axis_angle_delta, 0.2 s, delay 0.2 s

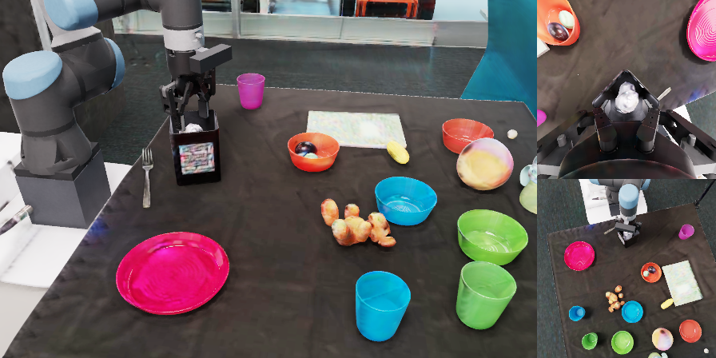R 333 -2 138, 0 0 -100, -45 -89 0, 62. Camera 616 -866 601, -12 81 -57, 99 14 0

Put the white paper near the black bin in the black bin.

position: 0.1 -0.1 3.1; rotation: -0.56 -0.83 -0.02 0.6; gripper: 8.5
